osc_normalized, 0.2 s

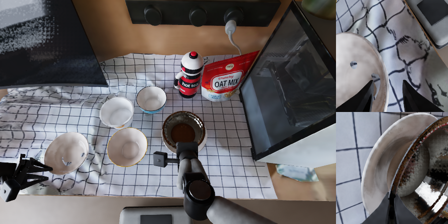R 449 -151 77, 58 2 -82, 82 -1 57, 4. L 375 342 70, 4 -65 -76, -79 44 -43, 34. Base. Camera 287 -94 661, 48 0 -88, -2 -100 -1

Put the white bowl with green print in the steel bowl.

[0.005, 0.003, -0.025, 0.004, 0.001, 0.001, 1.00, 0.015, -0.009, -0.031, -0.002, -0.004, -0.001, 0.25, 0.000, 0.000, 0.000]
